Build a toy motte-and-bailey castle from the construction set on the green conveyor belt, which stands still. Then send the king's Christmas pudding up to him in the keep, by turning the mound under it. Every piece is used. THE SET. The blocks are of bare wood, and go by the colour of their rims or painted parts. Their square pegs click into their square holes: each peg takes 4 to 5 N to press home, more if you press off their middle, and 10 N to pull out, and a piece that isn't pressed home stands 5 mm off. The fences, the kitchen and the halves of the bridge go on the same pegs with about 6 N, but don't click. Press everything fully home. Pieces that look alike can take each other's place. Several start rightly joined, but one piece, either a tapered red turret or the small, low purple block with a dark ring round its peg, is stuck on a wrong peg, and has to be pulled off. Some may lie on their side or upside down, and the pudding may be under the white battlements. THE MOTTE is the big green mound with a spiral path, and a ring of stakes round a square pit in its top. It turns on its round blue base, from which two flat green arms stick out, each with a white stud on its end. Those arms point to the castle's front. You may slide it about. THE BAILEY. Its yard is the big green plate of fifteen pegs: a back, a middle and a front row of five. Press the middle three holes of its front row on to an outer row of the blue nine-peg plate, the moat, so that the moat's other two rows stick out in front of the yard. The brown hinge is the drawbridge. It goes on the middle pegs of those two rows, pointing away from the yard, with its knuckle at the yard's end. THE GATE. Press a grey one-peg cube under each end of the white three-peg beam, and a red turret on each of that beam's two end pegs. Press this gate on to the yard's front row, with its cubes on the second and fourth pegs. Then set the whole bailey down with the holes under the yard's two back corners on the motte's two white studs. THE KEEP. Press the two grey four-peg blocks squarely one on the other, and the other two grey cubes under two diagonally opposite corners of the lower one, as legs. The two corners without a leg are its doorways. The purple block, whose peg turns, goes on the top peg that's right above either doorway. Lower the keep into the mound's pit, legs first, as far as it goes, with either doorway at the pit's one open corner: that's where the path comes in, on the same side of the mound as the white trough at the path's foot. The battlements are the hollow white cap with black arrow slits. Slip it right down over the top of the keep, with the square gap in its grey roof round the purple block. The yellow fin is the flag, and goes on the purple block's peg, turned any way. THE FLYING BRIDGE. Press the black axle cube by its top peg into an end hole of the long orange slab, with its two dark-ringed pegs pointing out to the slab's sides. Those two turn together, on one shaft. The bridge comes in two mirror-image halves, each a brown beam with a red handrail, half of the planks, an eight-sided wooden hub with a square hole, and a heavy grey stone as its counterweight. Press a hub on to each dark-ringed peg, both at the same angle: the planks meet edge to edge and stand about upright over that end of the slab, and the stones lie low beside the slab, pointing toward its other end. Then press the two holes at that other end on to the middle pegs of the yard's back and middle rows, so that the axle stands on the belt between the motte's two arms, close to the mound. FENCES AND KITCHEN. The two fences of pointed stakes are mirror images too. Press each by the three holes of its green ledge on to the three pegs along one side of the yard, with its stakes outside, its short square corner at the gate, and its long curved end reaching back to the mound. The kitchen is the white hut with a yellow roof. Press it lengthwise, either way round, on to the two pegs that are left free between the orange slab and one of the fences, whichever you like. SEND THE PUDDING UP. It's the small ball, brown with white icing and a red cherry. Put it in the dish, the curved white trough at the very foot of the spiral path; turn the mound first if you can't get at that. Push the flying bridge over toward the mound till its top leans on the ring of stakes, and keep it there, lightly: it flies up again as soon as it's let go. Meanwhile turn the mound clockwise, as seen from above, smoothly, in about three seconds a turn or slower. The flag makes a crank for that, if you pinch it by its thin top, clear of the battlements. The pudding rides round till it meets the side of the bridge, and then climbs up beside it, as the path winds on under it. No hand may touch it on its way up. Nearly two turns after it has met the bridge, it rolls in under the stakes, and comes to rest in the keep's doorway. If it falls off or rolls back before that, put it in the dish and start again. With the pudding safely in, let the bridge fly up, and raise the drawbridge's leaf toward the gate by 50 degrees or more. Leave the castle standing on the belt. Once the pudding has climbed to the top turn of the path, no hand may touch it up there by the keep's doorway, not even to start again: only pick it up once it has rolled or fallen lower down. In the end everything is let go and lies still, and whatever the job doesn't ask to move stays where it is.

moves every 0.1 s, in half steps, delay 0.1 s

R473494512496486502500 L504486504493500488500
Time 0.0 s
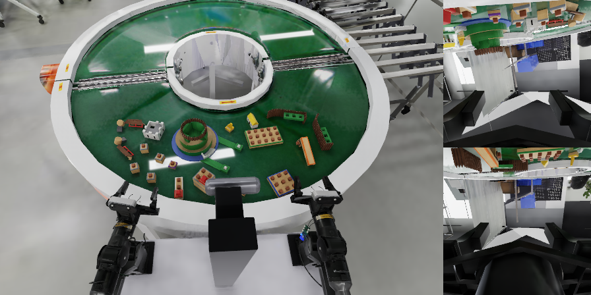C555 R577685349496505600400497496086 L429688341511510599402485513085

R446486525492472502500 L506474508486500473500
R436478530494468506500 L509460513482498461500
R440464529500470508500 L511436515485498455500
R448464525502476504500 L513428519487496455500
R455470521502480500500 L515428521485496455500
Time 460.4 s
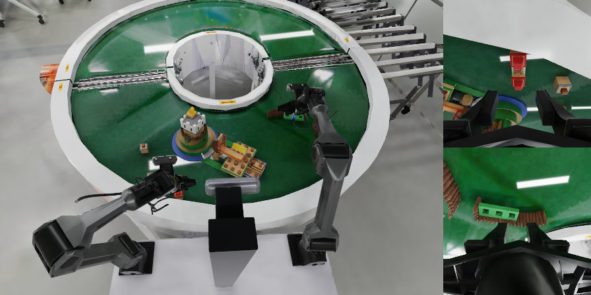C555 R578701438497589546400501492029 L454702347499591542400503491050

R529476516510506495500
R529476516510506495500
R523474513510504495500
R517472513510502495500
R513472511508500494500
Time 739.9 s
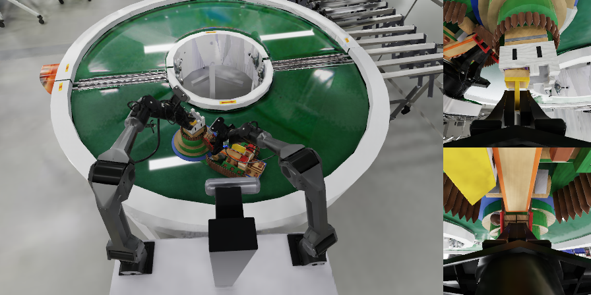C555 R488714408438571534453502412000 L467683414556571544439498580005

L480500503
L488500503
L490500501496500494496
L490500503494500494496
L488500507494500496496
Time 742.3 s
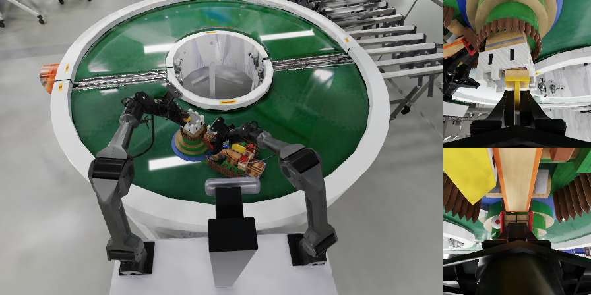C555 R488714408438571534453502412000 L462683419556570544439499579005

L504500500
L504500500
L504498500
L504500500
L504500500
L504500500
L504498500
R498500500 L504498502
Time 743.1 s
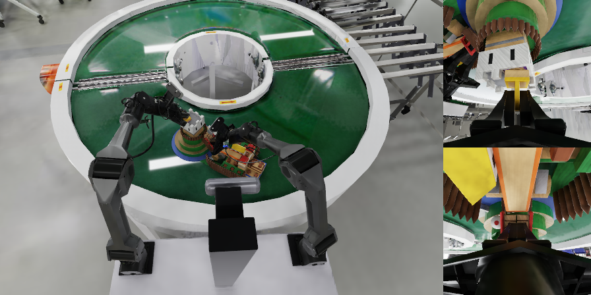C555 R488714408438571534453502412000 L462683419556570544439499579005

R498498500500498502500 L502500506
L499500510
L497498512
L501498514
L505498516
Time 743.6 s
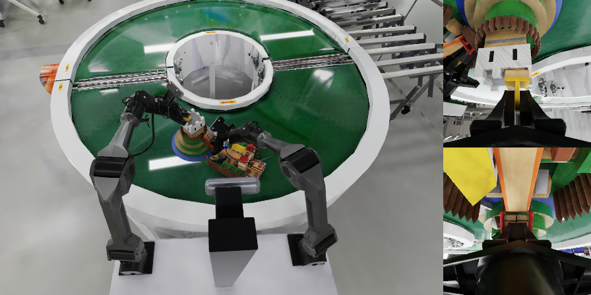C555 R488714408438570534453501412000 L462683420556570544439499579005

L511498517
L519498517
L525498515
L529498514
L533498510
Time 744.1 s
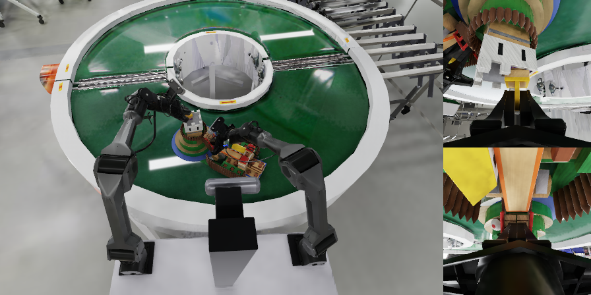C555 R488714408437570534454501411000 L463683423556571544438499579005

L536498508
L538498506
L540498506
L540498502
L540498498
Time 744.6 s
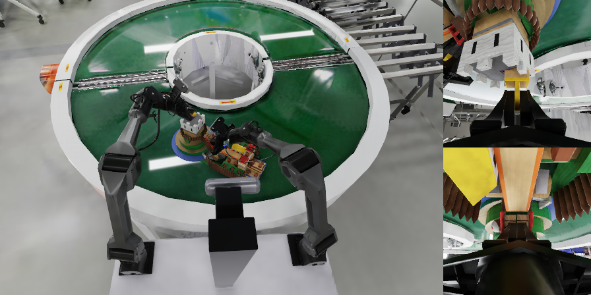C555 R488714408437570534454501411000 L467683425555571545438498578005

L540498494
L539498492
L539498488
L537498486
L535500482
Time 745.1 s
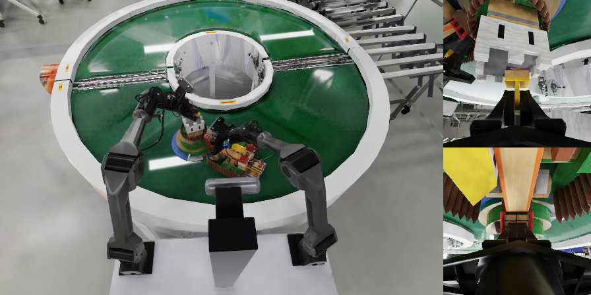C555 R488714408437570534454501411000 L471683425555571545438498579005

L531500478
L527500476
L521500475
L516500473
L512500471
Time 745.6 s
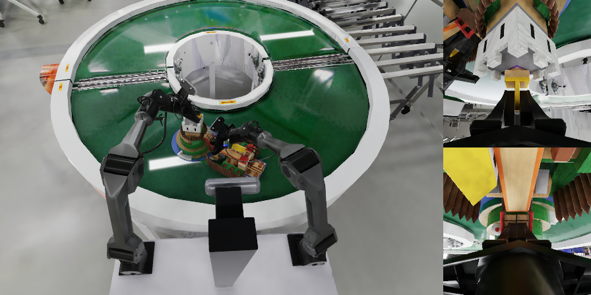C555 R488714408437570534454501411000 L473683423554570546437497578005

L506502468
L500502468
L494502468
L488502469
L480504473
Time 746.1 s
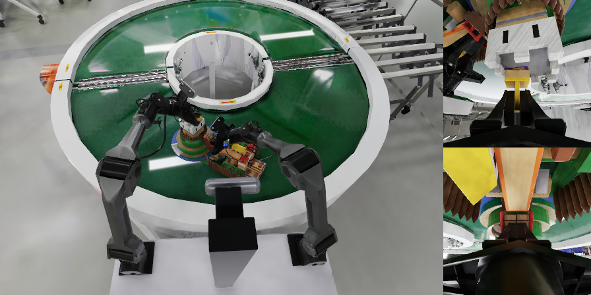C555 R488714408437570534454501411000 L473682419555570546438497579005

L471504476
L467504480
L463504486
L463504490
L464504494
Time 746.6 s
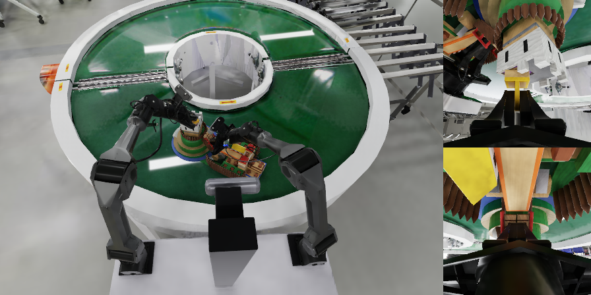C555 R488714408437570534454501411000 L469682415557570543439500579005

L466504500
L468502502
L472502504
L476500505
L482498505
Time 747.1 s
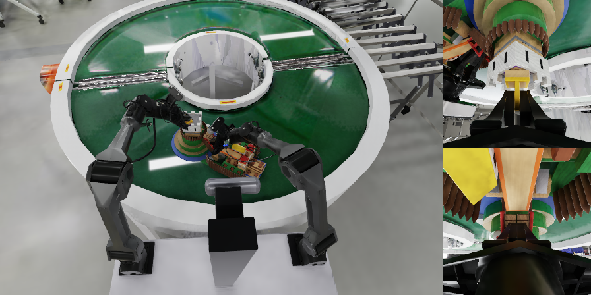C555 R488714408437570534454501411000 L463683416555570545439498579005

L484500505
L483498509
L483498513
L485498515
L489498517
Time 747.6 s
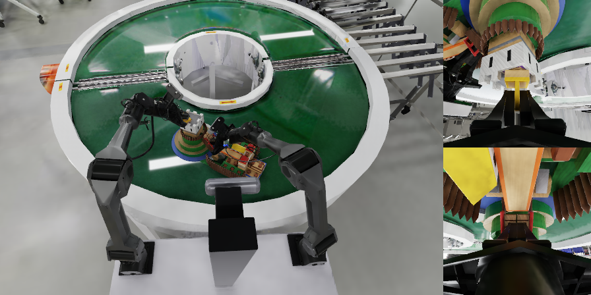C555 R488714408437570534454501411000 L462683418557570544440499580005

L495498518
L499498518
L505498518
L513498519
L521498517
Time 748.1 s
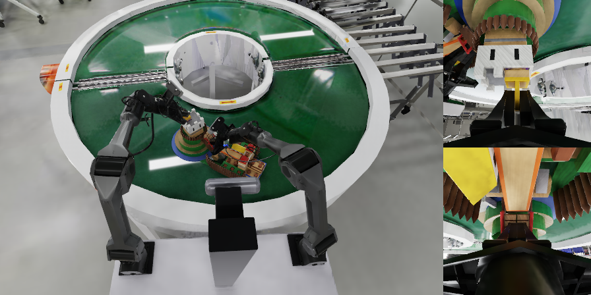C555 R488714408437570534454501411000 L461683421556570544439500579005

L525498515
L520498509
L522498507
L522498507
L522498507
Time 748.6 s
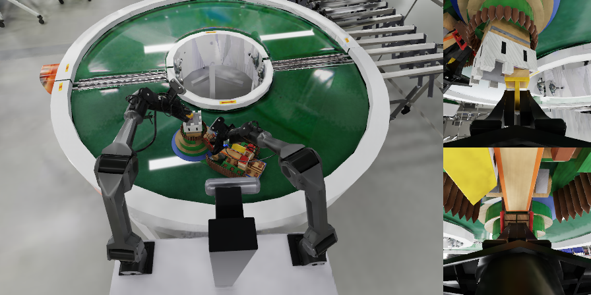C555 R488714408437570534454501411000 L464683423555571544439499579005

L524498505
L526498503
L520498503
L512498505
L510498503
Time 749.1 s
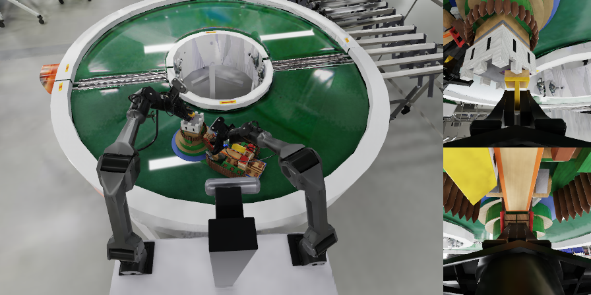C555 R488714408437570534454501411000 L465683425555571544438499579005

L510498501
L510498501
L510498501
L510498501
L510498501
L510498501
L510498501
L510498501
L508498500
L508498500
L508498500
L508498500
R502498498 L504500500500500500526
R502496498 L498500500500500500526
R508494494 L498498500500500500517
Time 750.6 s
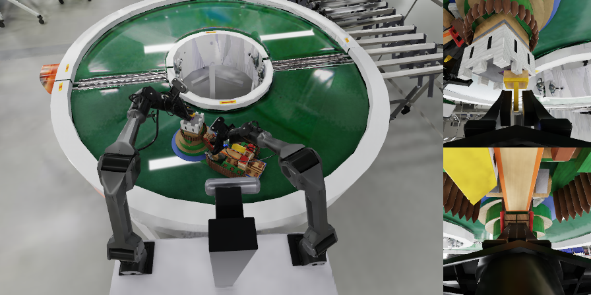C555 R488714408437570534454501411000 L465684425555571544438499579020

R513490491 L502492498
R521488487 L502478494
R527482486 L498466492
R533480486 L497456490
R535482486 L497450488
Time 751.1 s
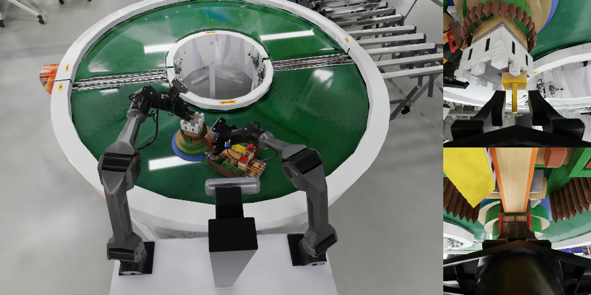C555 R490713406437570533454501411000 L465683425554572544439498579029

R535486484 L497448486
R535490484 L497448486
R535494484 L499458488
R533496484 L501468490
R531498484 L503476490
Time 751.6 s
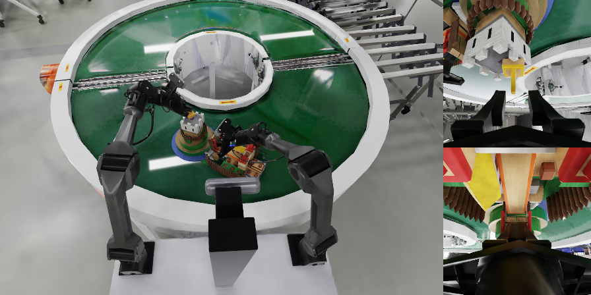C555 R495711404437570534453502412000 L463677424554572543439498579029

R527500486 L504480492
R523500487 L504480492
R523502487 L504478492
R523504487 L504478492
R523504487 L504478492
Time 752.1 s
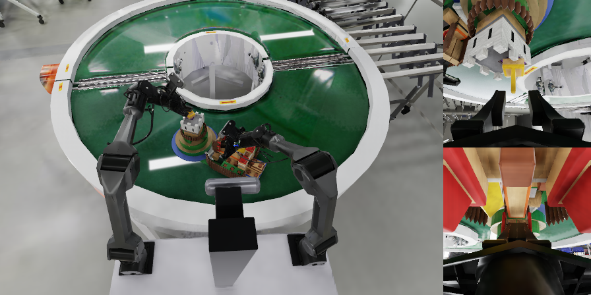C555 R499712402437570534453502412000 L463677424554572543439499579029

R519504489 L504478492
R514502493 L504478492
R512500495 L504482494
R510500495 L504484494
R510500495 L504484494
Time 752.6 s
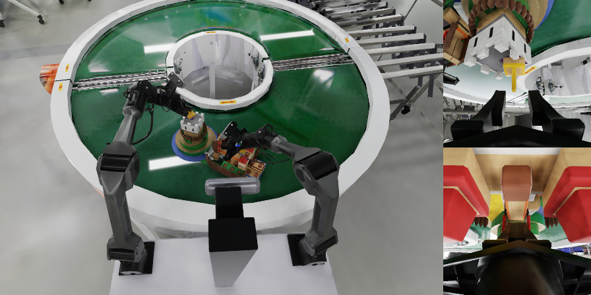C555 R500712401437570534454502411000 L463676424554572543439499579029

R510500495 L504484494
R510500495 L504484494
R510500495 L504484494
R508500496 L504488496
R504500496 L504490496
L504492496
L504492496
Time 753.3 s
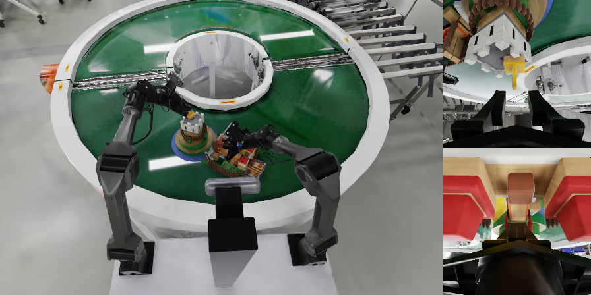C555 R502712401437570535453502412000 L463675424554572544439498579029

L502492496
L502492498
L504492496
L504492496
L504492496
L504492496
L504492496
L502494498
L502496498
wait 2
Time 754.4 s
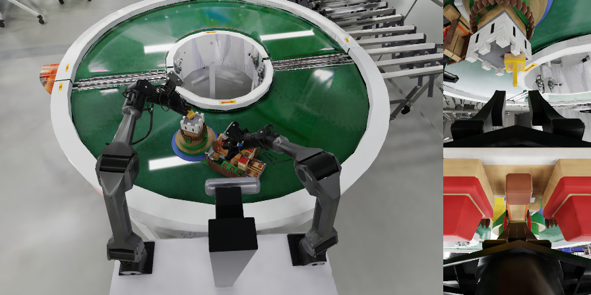C555 R502712401437570534453502412000 L463674423554571544438498579029

R516478493502500498540 L484490503498492500500
R533456484502500498540 L465480508496484500500
R543442478502500500536 L453472509496480500500
R553442479504500500516 L438484506494476502500
R559446479506500498500 L430498502492474504500
R559454481508502496500 L428508500490472505500
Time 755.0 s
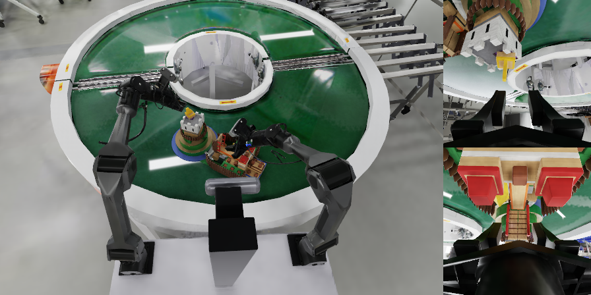C555 R509701397436568536453503412047 L456671424550572548430501571029

R565464480508502494500 L426516498488472505500
R569474476506502492500 L424522496488470505500
R571482476504502492500 L428522496490472503500
R574494472505502490500 L424522496492470504500
R576504468503502490500 L422520498494468504500
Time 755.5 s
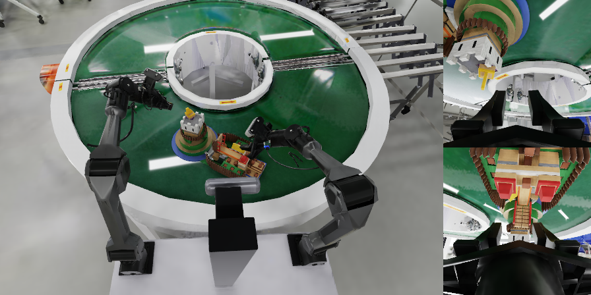C555 R523691392438567541453510412047 L441672422540577550417506556029

R574512468501500490500 L422520500494468506500
R570528466497500490500 L420520497494468506500
R566542464493502490500 L418522493494468506500
R562550463491502489500 L422522492494470506500
R548568469484500491500 L420524489494468506500
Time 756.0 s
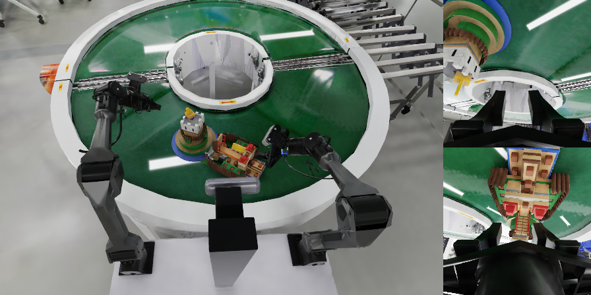C555 R538692383443570542453514413047 L427675419528580553407508537029

R538582474478500493500 L417524487494468506500
R527588478476500495500 L421526485494468508500
R507598490476500499500 L419526481496468508500
R490606501476500499500 L415528479496468508500
R481600509478504501500 L419526479496470508500
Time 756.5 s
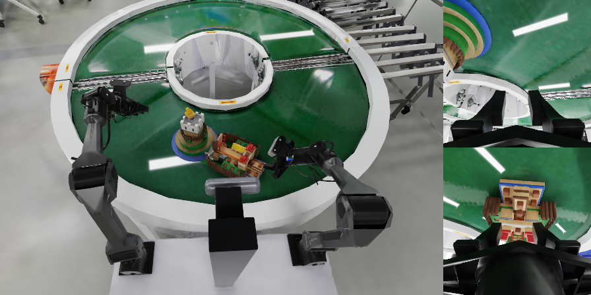C555 R544704378445576535455509411047 L412677414516582554402508516029

R485572509484504501500 L417528475494468508500
R490548503488502501500 L414530469493466510500
R496532500492502500500 L422530471493470510500
R496528498492502500500 L422530469493470510500
R496528498490502499500 L418532465493470510500
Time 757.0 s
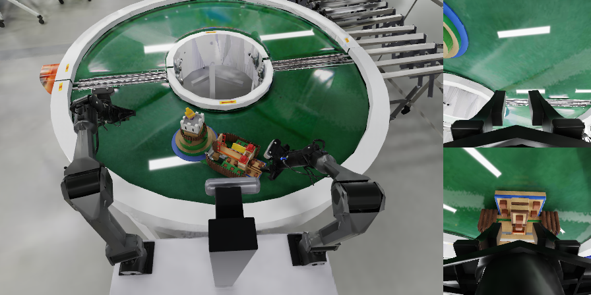C555 R542711379445577533454505411047 L398680406503585553400508494029

R496526496490500499500 L422532465493472510500
R496526496490500501500 L422532459495470510500
R496526496490502501500 L422532457495470510500
R496526496490500499500 L426532458493472510500
R496526496490500499500 L443526475493482510500
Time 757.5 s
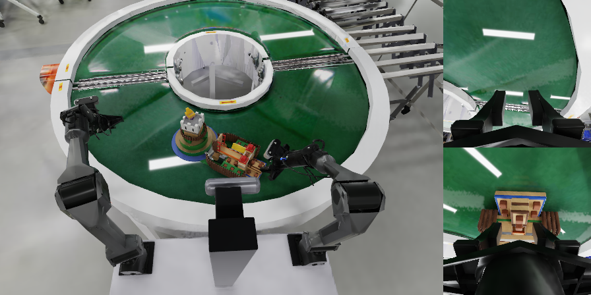C555 R542712379446577533454505411047 L386683396492586551404507473029

R496526496490502501500 L451526477493486510500
R496526496490502501500 L455526477495488512500
R496526496490500499500 L457528476495486512500
R496526496490500499500 L459526480495488512500
R496526496490502499500 L463524484493490510500
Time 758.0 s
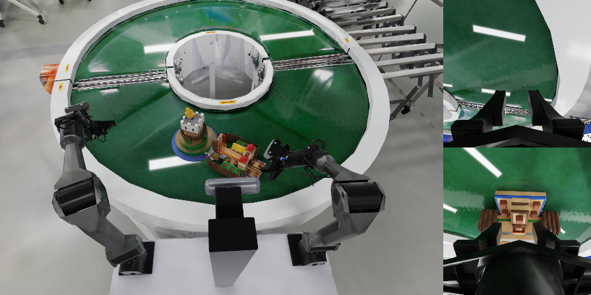C555 R542711379446577533454505411047 L380685390485586548408506462029

R496526496490502499500 L465522488493494510500
R496526496490500499500 L467522488493494510500
R498526496490500499500 L469524488493494510500
R498526496490500499500 L469524488493494510500
R498526496490500499500 L471522490493496510500
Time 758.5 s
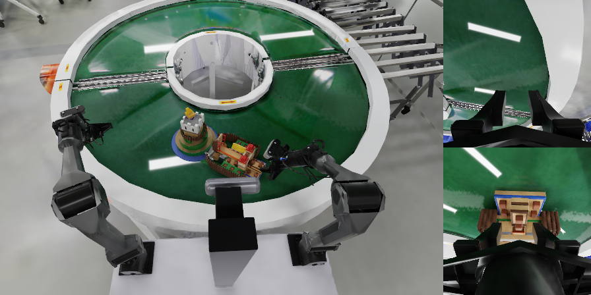C555 R542712379446577533454505412047 L376686387482587547411506456029

R498526496490500499500 L472520494493498510500
R498526496490500499500 L476520497493500510500
R498520498492500500500 L478520499493502510500
R498512498 L480520501493502510500
R498506500 L480520501493502512500
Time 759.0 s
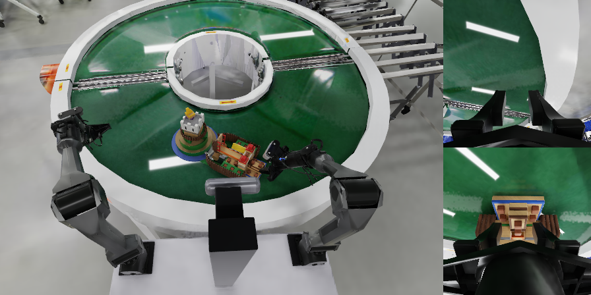C555 R542714379446578530453501412047 L375686386482587546411506454029

L480520501493502510500
L482520501493502510500
L482518501493502510500
L482520501493502510500
L482520501493502510500
L482520501493502510500
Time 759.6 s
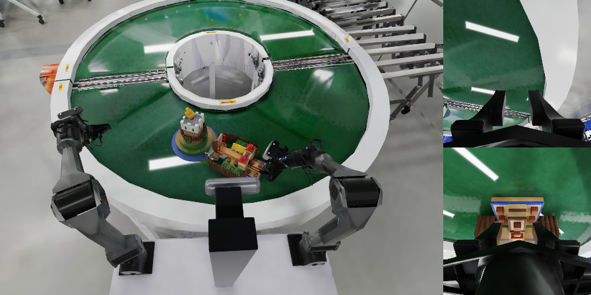C555 R542715379446579529453501411047 L375686386481587546411505454029

L482520501493502510500
L482520501493502510500
L486518501496502508500
L492516502496502504500
L496512502
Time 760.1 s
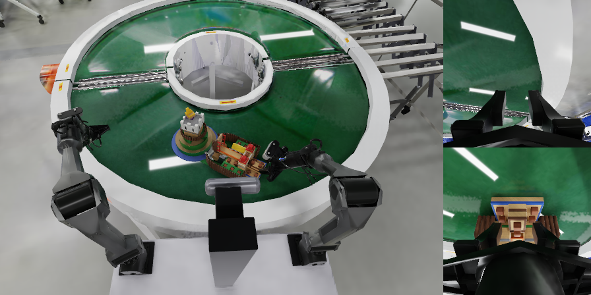C555 R542715379446579529454501411047 L373687385478586545411501455029

L498510502
L498508502
L498508502
L498508502
L498508502
L498508502
L498506502
L498504502
hold
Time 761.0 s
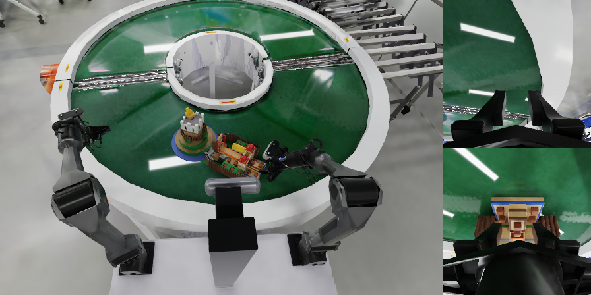C555 R542715379446579529454501411047 L373689386478587544411501455029

hold
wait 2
R494508504
R488516505
R486518507
R486514507
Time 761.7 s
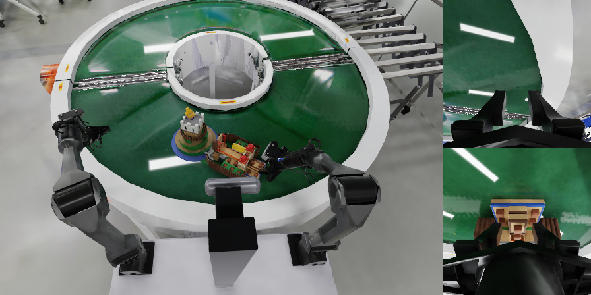C555 R541717379446579529454501411047 L373689386478587544411501455029

R488512507
R492508506
R492508506
R490508505
R490508505
